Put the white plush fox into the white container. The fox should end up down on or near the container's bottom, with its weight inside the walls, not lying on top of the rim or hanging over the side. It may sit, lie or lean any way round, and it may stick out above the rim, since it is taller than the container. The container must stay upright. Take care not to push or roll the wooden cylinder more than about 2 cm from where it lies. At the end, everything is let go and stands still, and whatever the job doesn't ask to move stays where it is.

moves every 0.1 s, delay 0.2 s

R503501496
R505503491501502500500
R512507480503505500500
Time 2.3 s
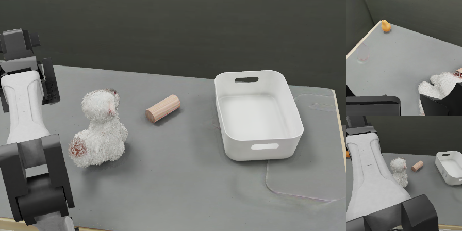C543 R418687461474568569594502534073

R519515469504508500500
R525524462505512499500
R527526463505515499500
R526524469505515499500
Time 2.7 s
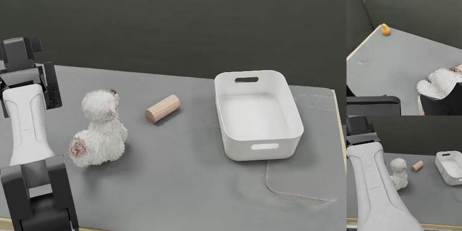C543 R423687453476562575595501530073

R525524471506516499500
R527526471506517499500
R525527472505516499500
R526527476504515499500
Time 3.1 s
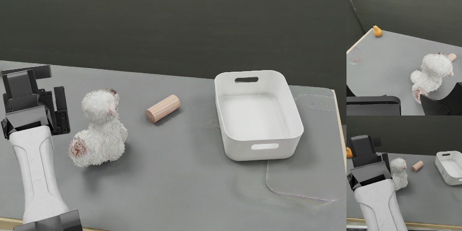C543 R429690443484554582598499520073

R525528480501513498500
R523530482499511498500
R518528485497509498500
R516530490494507497500
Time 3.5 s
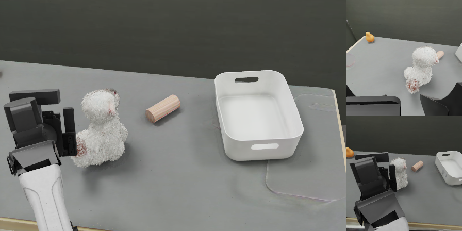C543 R435692435492544590600499509073

R514533493492506497500
R513534494492504496500
R512532495493503497500
R508528496494501497500
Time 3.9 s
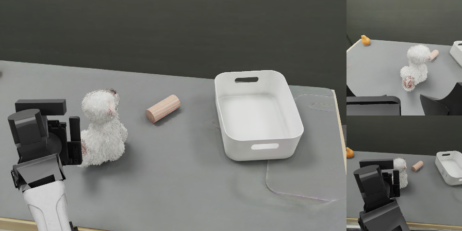C543 R439695433497541591600500503073

R505525499494500498500
R502523503494498498500
R501520504495499498500
R499519503495498498500
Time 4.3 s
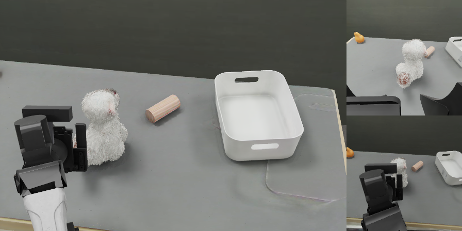C543 R442699432501543590600499499073

R498519501495498498500
R498519500494498498500
R499520500494498498500
R499519499494498498500
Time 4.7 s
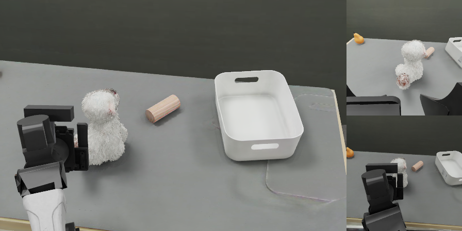C543 R442698433501542591600499499073

R499519499494499498500
R500520499494499498500
R500519499494499498500
R500519499494499498500
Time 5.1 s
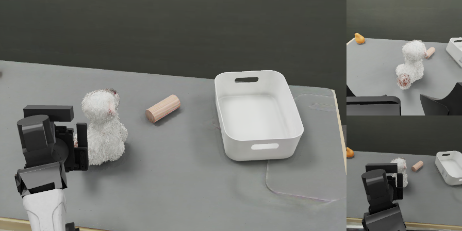C543 R442699433500541591600499500073

R500519499494499498500
R500519499494499498500
R500519499494499498500
R500519499494499498500
R500519499494499498500
R501517499494500498500
R501511500496500498500
R501505500
R501502500
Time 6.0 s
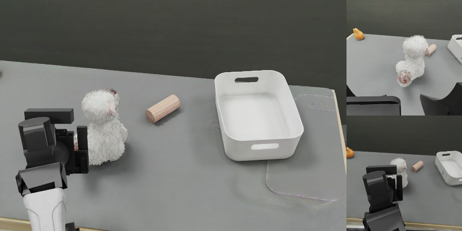C543 R441702433500545589600498501073

R501502500
R501502500
R501502500
R501502500
R501502500
R501502500
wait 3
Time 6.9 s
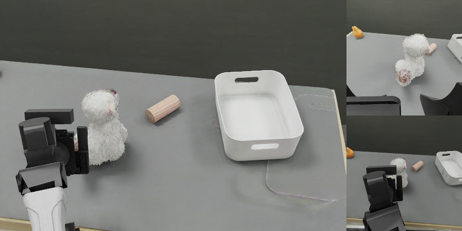C543 R442703433500546589600497501073

hold
R500503504
R500505508
R500512518
R498516527
R498516534
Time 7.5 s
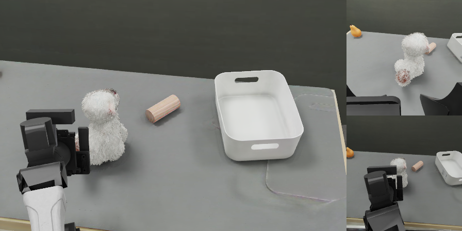C543 R442705435502547588600497500073

R496511535504498501500
R496500530506498502500
R495494528508497502500
R496493525508498502500
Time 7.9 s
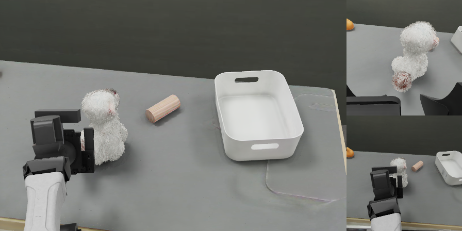C543 R443714442503553585600496499073

R497497521506498501500
R497497516505499501500
R498496513504499501500
R498496512504499501500
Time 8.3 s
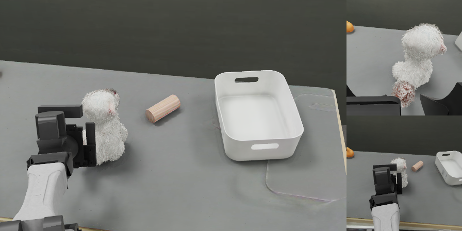C543 R442716449502550586600496500073

R499498511503499501500
R498499510
R498499509
R498500508
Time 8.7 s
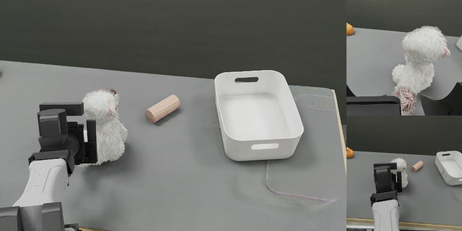C543 R442717452501549587600497500073

R499499505
R499498503
R499497502
R499497501
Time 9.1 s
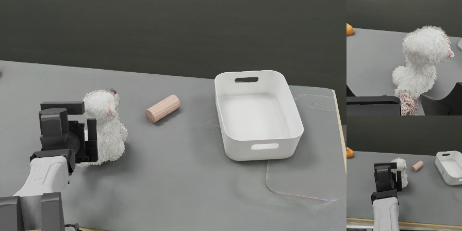C543 R442717454501549587600497500073

R499498501
R499498500
R499498500
R499498500
hold
R499498500
R499498500
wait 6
R500499500500500500460
R500499500500500500460
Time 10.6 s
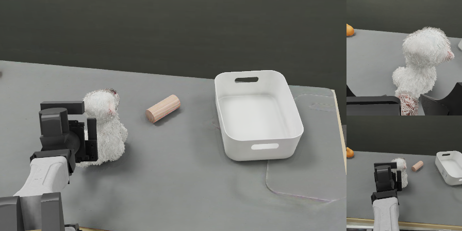C543 R442717454501548588600497501073

R500499500500500500460
R500499500500500500461
R500499500500500500473
R500499500500500500474
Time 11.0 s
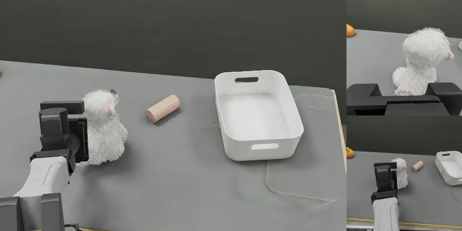C543 R442717454500548588600498501026

R500499500500500500474
R500499500500500500474
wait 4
R501494500
R501489500
R503475502
R506462504
R515445508
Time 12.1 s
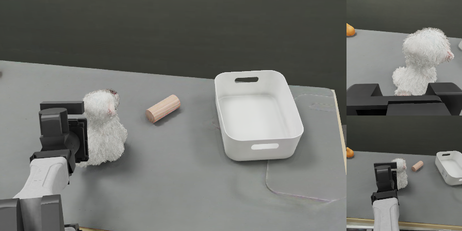C543 R442716454500549587600498501026

R523433512503501499490
R533432515503502499490
R538438516
R544452518498500499490
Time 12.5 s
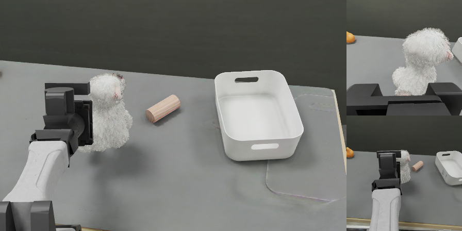C543 R449697457503546589600499497026

R546462519496499499490
R541472519497498499490
R536478519499498499490
R533481519
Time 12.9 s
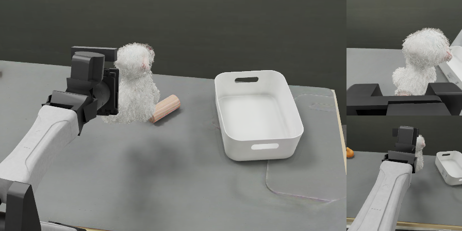C543 R467684462509548587600499491026

R523485516
R526485517501498499490
R530484519502499499490
R539484522502501499490
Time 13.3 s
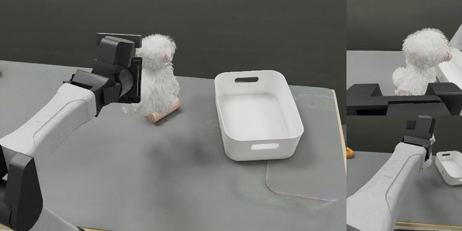C543 R476681466508550586600499491026

R532486519503501498490
R531488518503501497490
R533488519503500498490
R543486523503501497490
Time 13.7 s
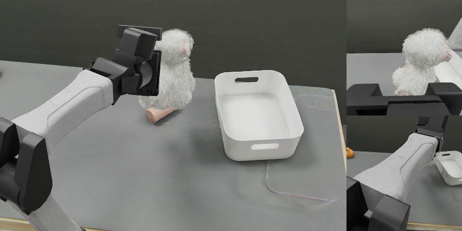C543 R486680470510551586599500488026

R536487519503501497490
R535489518503501497490
R535490518503500498490
R544490521503501497490
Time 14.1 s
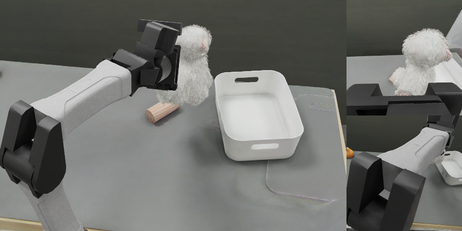C543 R497680474513551585599500485026

R537492516503501497490
R536494515502501498490
R537493516502500498490
R545491520503501497490
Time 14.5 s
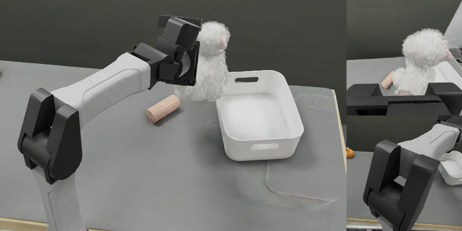C543 R507679478515550585598500482026

R537493515503501497490
R536496513
R537496514501500498490
R545495517502500498490
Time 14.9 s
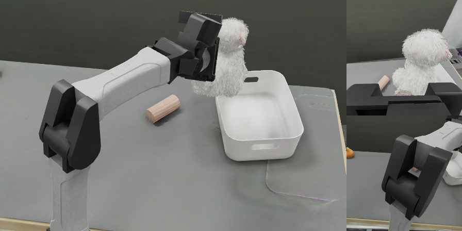C543 R519679481517550585598500480026

R536497512
R533501510
R530502510
R531501513501499499490
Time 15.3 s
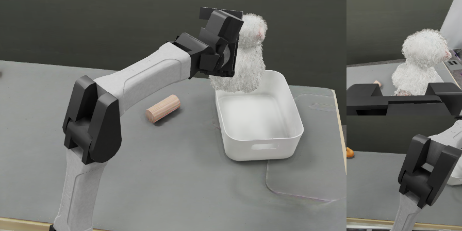C543 R531678484519549585598500478026

R526502509
R521504506
R518504506
R518503507
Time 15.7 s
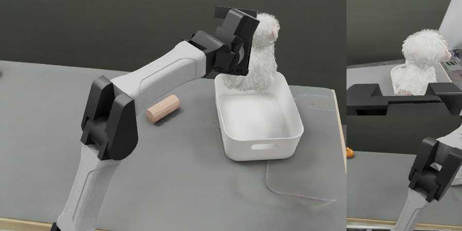C543 R539679487520549585598500478026

R517503507
R516504506
R513503505
R512504505
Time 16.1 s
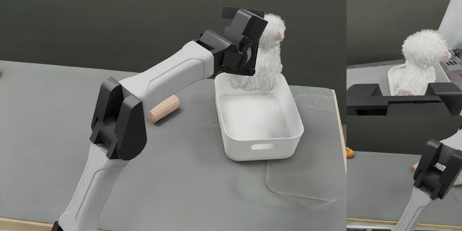C543 R543680488519548585598500478026

R512505505
R513505505
R511505505
R509504504
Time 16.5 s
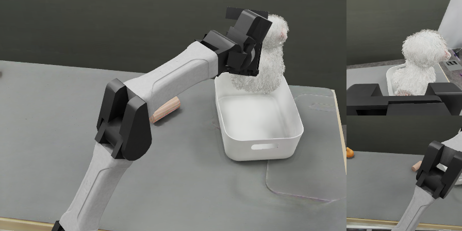C543 R544681489519549585598500478026

R508502504
R507501504
R507500504
R507500504
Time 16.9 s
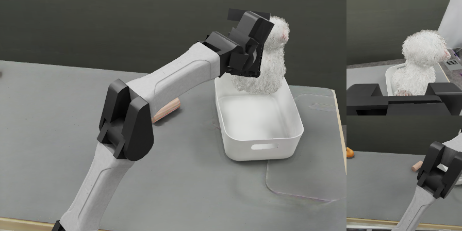C543 R545681489519549585598500478026

R507500504
R507501504
R507501504
R507501503
R506500503
R506500503
R506500502
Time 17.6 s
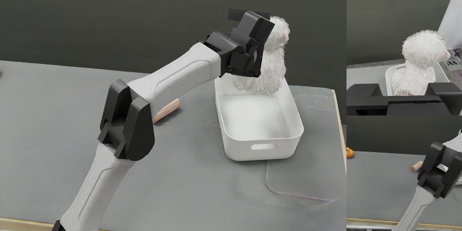C543 R545682489519549585598500479026

R505500502
R505500502
R505500502
R505500503
R505500503
R505500502
R504500502
R504500502
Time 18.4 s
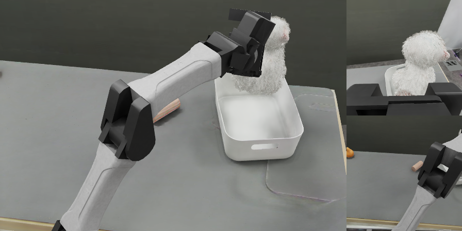C543 R546682489519549585598500479026

R504500502
R504500502
R504500502
R503499501
R502498501
R502498501
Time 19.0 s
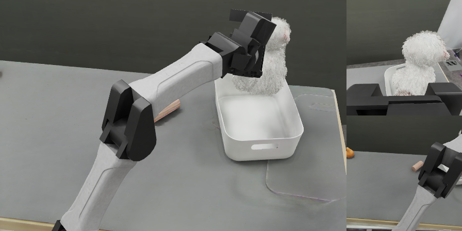C543 R546682489519549585598500479026

R502498502
R502502501
R502507501
R502521501
R502534501
R500539500
R501528500503501496490
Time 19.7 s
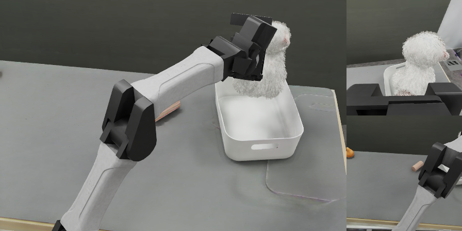C543 R546691490517551584598502479026

R504505503506501492490
R506497505508501489490
R507494506509501489490
R505496503507501491490
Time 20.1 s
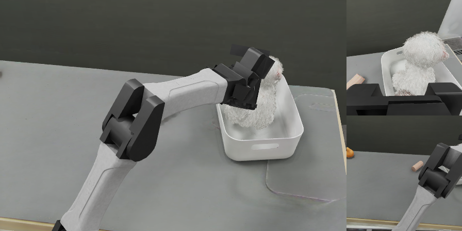C543 R545708489514555582598506479026

R503500502505501493490
R501504500504501495490
R500507498503501496490
R498507497501501497490
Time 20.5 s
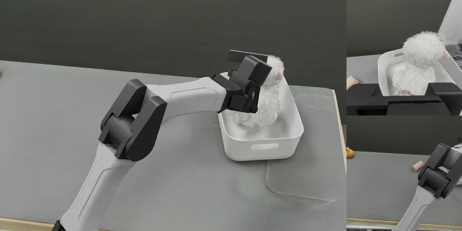C543 R547711490517549585598501480026

R497508496
R496509495
R496511494
R496514494
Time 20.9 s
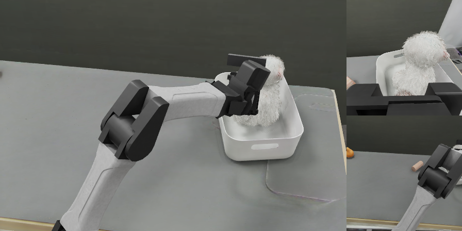C543 R547712491518547587598499480026

R495514494498502501490
R495515493498502502490
R495517493497502502490
R494516493497502502490
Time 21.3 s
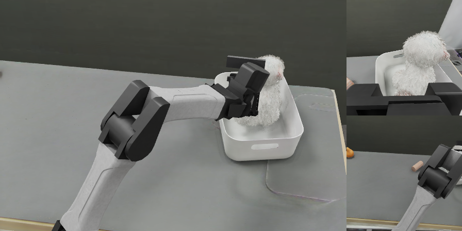C543 R548713491518545587598498481026

R494515492497502503490
R494515492496502503490
R494514492496502503490
R494514492496502503490
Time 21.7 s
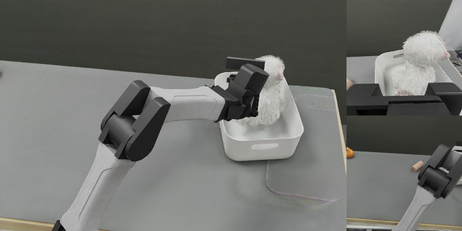C543 R548714491519545588598497481026

R494514492496502503490
R494514492496502503490
R494514492496502503490
R494513493496502503490
R494512493496502504490
R494508495497502504490
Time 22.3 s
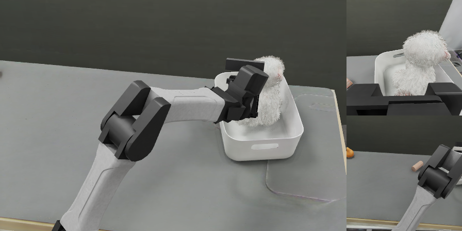C543 R548715491519545587598497481026

R494507495497502504490
R494507495497502504490
R494506496497502504490
R494506496498502504490
R494506496498502504490
R494506496498502504490
R494505496498502504490
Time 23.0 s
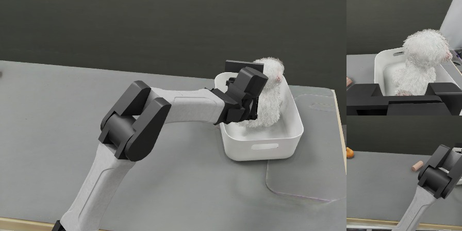C543 R547716490519545587598496481026

R494505496497502504490
R495505496497502504490
R495505496497502504490
R495505497497502504490
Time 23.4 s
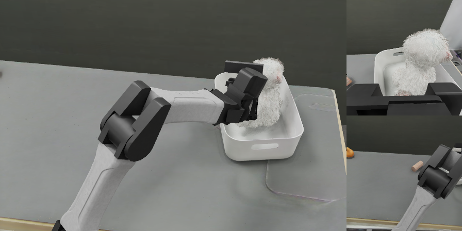C543 R547716490519545587598496481026

R495505497497501504490
R495505497497501504490
R495505497497501504490
R495505497497502504540
R495505496497502504540
R495505497498501504540
R496501499499501502525
R498497501501501501505
R499495502
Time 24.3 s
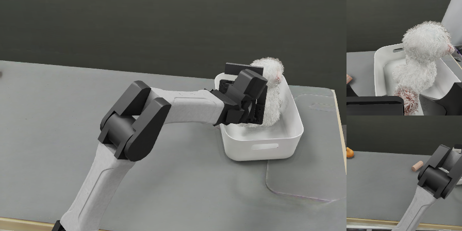C543 R547719489519549585598498479070

R500493503
R501492503
R501492504
R500490500
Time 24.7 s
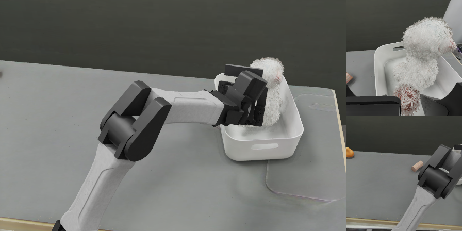C543 R546719488519549585598499479072

R499487496
R496481486
R495471478
R494458467503500498500
R493448461503499497500
R492445465504497496500
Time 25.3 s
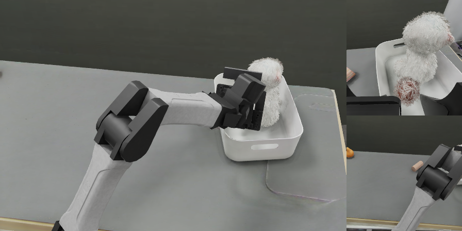C543 R544719483519551584597501477072

R490448470504496496500
R490460481503496497500
R489474487502496499500
R491486494501496500500
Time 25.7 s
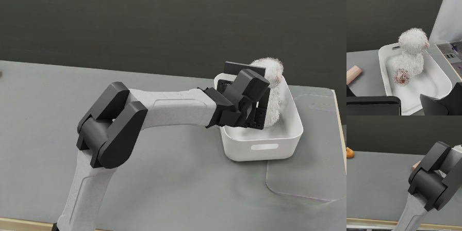C543 R544705472522549584597499475072

R493491497501496500500
R496490499502496499500
R498488501503497498500
R499487501503497497500
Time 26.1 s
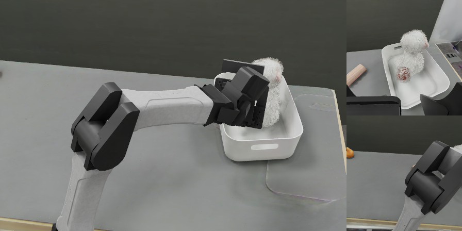C543 R542703469520551584597501476072

R500487502503497497500
R500487502503497497500
R500487502503497497500
R500486502504498496500
R500486502504498496500
